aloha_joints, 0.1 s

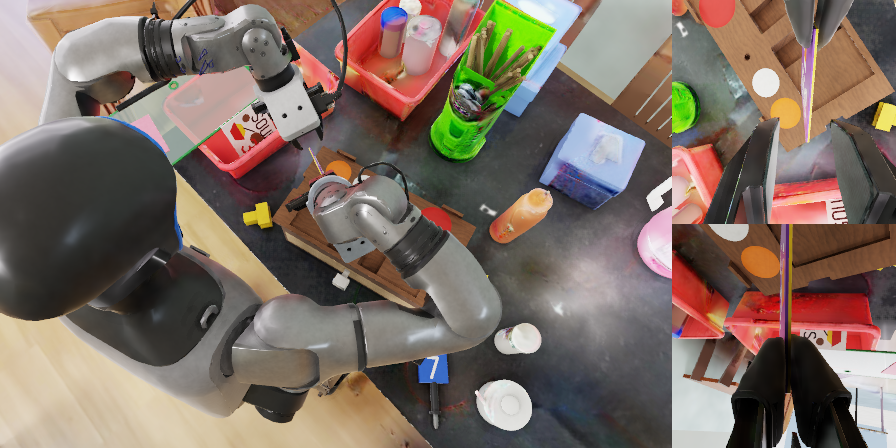R joints -74 -71 39 -39 -51 -68 52, 239 -69 223, 49 31 -82, -75 62 -21, 3. L joints -113 45 -83 9 -38 13 -74, 273 -22 274, -11 -42 -90, -74 64 -21, 27. Camera -4 -202 809, 31 15 -94, 43 -90 -1
[-1.981, 0.785, -1.450, 0.166, -0.659, 0.230, -1.292, 0.33, -1.290, -1.241, 0.689, -0.685, -0.889, -1.183, 0.910, 0.04]

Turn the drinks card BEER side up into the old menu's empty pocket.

[-1.981, 0.785, -1.450, 0.166, -0.659, 0.230, -1.292, 0.34, -1.308, -1.235, 0.677, -0.670, -0.881, -1.172, 0.910, 0.00]
